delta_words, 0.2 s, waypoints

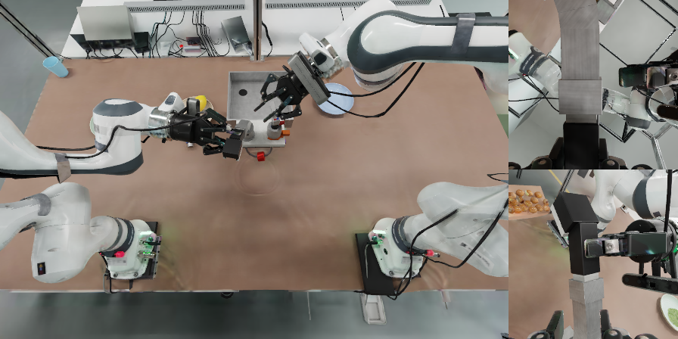R 19 508 362, -75 58 -33, -65 -52 56, 32. L -57 517 287, 98 4 -21, 16 -79 59, 28. Camera 937, -1 94 35, 100 1 0

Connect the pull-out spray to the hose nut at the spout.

R right 0 tipaway 0 open 1 L right 1 down 4 away 5 tipaway 0 close 28
